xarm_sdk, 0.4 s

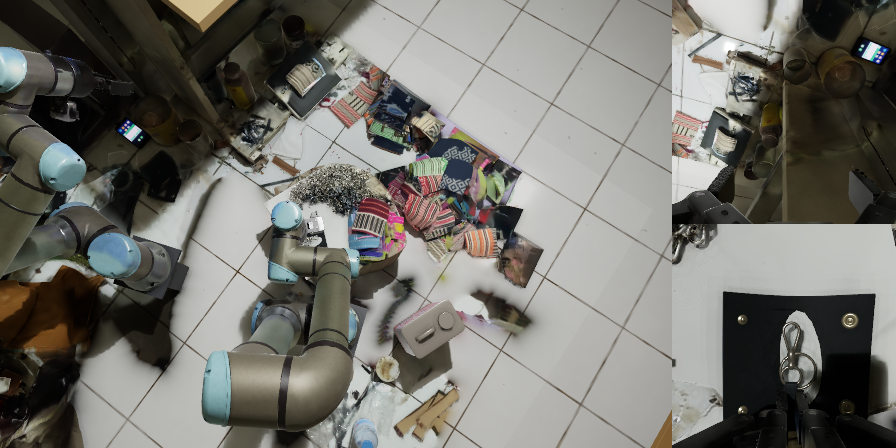R 212 -119 27, 0 0 -100, -86 -51 0, 8. L 381 355 432, 49 -2 -87, 2 100 -2, 88. Camera -5 -314 1349, 22 7 -97, 30 -95 0
right.set_servo_cartesian([212.4, -119.4, 26.6, 179.8, -0.1, -59.4])
right.set_gripper_position(80)
left.set_servo_cartesian([380.6, 354.9, 432.2, -178.9, 29.4, 179.6])
left.set_gripper_position(850)

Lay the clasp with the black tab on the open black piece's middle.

right.set_servo_cartesian([212.4, -119.4, 24.9, 179.8, -0.1, -59.4])
right.set_gripper_position(0)
